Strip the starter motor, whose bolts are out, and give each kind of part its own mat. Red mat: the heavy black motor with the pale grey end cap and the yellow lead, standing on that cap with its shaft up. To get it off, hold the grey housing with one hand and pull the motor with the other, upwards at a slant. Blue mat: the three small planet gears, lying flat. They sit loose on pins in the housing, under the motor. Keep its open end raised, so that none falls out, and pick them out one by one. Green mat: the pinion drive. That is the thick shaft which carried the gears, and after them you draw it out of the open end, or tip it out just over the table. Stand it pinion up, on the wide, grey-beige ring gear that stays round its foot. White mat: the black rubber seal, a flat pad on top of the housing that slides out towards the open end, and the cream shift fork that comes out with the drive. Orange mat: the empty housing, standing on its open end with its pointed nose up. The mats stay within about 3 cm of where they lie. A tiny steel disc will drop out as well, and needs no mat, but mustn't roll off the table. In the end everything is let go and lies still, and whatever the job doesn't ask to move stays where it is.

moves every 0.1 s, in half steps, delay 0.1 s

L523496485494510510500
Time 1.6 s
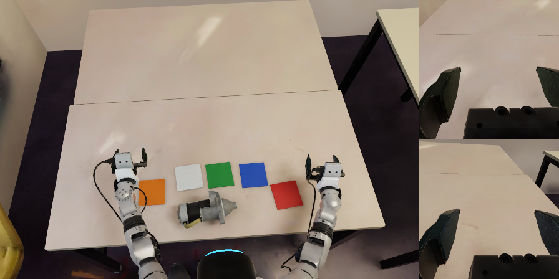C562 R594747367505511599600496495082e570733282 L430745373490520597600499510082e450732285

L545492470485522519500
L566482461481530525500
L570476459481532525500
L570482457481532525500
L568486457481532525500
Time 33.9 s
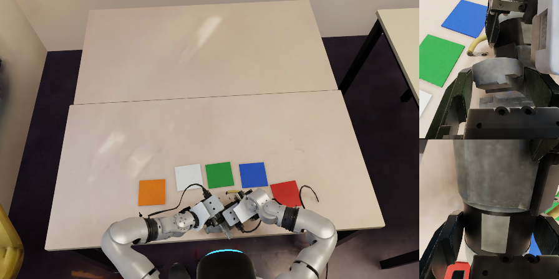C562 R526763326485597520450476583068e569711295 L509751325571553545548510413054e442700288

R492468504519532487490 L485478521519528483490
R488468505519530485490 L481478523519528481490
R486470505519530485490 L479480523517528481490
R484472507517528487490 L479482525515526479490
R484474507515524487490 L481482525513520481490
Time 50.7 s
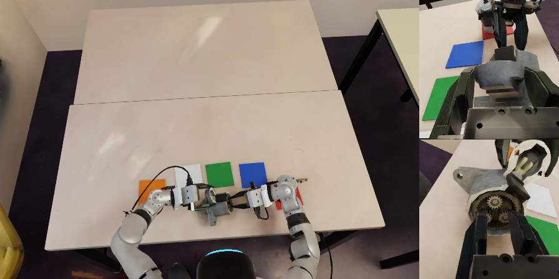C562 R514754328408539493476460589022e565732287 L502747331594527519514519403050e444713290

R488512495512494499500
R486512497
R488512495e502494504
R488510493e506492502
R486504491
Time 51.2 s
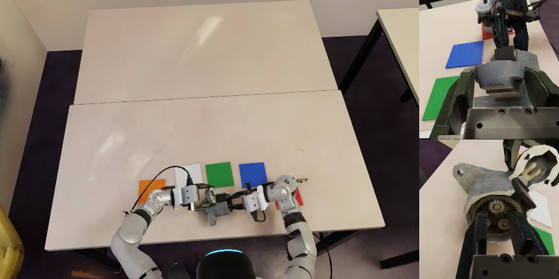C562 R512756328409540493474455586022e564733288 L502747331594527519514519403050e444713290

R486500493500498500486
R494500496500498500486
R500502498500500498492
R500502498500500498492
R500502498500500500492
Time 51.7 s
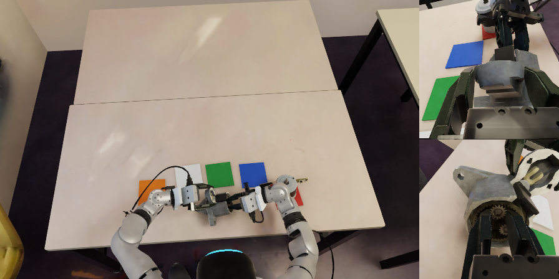C562 R511755327409540493474455585016e564732288 L502747331594527519514519403050e444713290

hold
hold
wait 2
R506498500
R514496501
R528488501
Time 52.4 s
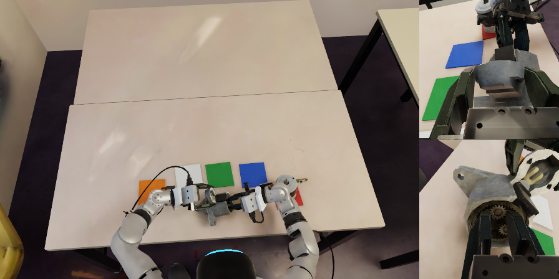C562 R512755327409540493474455585016e566731287 L502747331594527519514519403050e444713290

R540484504
R550480506509502486490
R556476511517506473490
R547478522522508463490
R533486534524508461490e528456505
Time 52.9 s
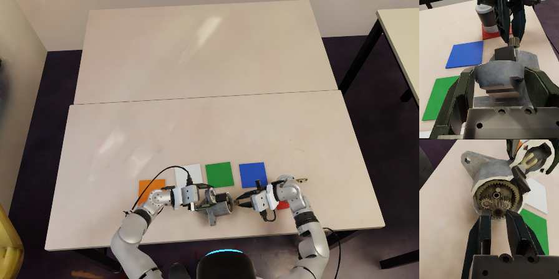C562 R522752328413550497470454584016e571728286 L502747331594527519514519403050e444713290

R526494545524510461490e513458515
R528500547522510459490
R528502547522510461490
R532502551524510459490
R534504554524510459490
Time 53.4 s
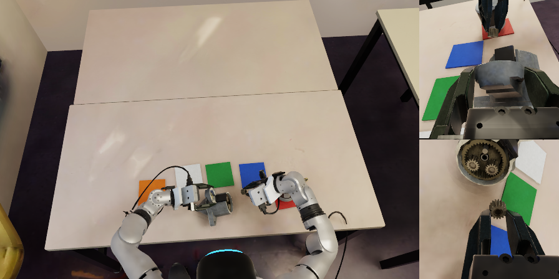C562 R528751339434574514460450577016e573719289 L502747331594527519514519403050e444713290

R536506556526510459490
R536514556524512459490
R536518556524512459490
R536522556526512457490
R538526556526512457490
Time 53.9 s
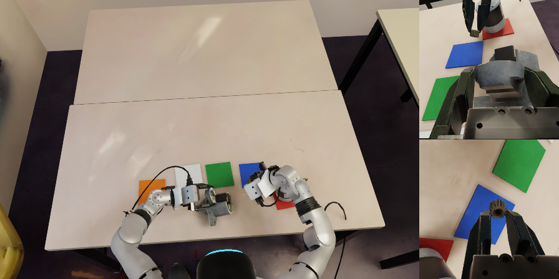C562 R535754349460586531450451571016e570716293 L502747331594527519514519403050e444713290

R537528558526512457490
R537526558526512459490
R530514541519510473490
R528512537517508475490
R524510537517508475490
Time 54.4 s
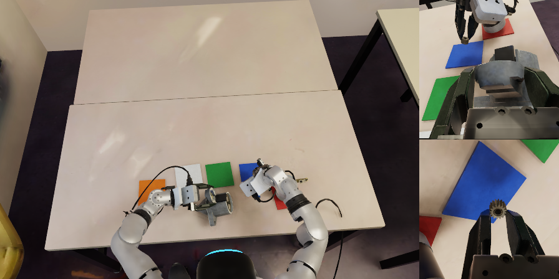C562 R540760357482588544442455568016e566717295 L502747331594527519514519403050e444713290

R524510537517508475490
R521502529515506481490
R515504521509504488490
R507504514506502494490
R506506510
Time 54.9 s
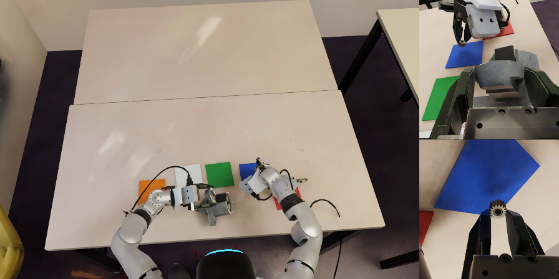C562 R543765361495586550439458567016e563718297 L502747331594527519514519403050e444713290

R504506508
R506508508
R506506508
R506506506
R504504506502502498514
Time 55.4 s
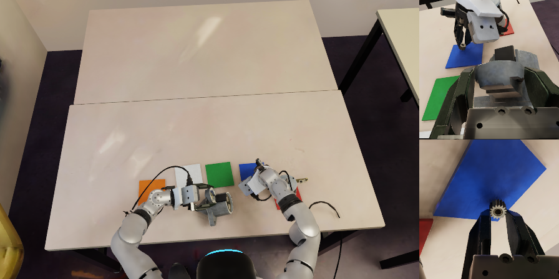C562 R543767362495586551439457567016e562719297 L502747331594527519514519403050e444713290

R504498506502502498506
R506498504
R506494506
R504494506
R506494506
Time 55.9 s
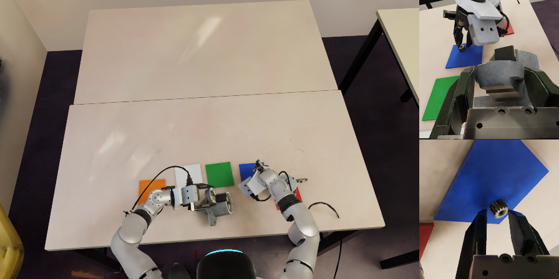C562 R543768362495586551439457567022e562719297 L502747331594527519514519403050e444713290

R504494504
R502494504
R500494504
R500496502
hold
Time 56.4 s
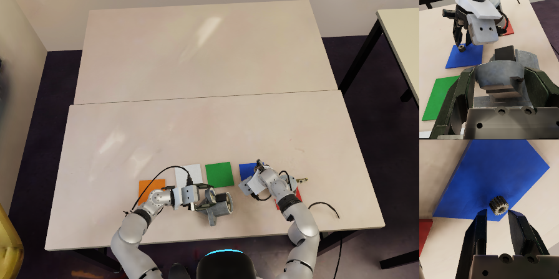C562 R543767362496586551439457567022e563719297 L502747331594527519514519403050e444713290

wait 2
R492472490500492508500 L498498498500502502490
R485444481499484514500 L498498498500506502490
R477444479499482516500 L498498498500506502490
R465468468497476524500 L498498498502508500490
R466484460499472530500 L498498498500510500490
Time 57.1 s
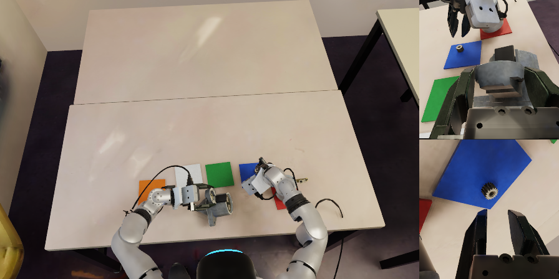C562 R542759360486585551436453561022e568717294 L502747331595528516511519402050e445713290

R464490456498468534500 L498498500500510500490
R458488456498466536500 L496498500500510500490
R458486456498466538500 L496500500500510498490
R464486454498466538500 L496500498500510498490
R466486454498468538500
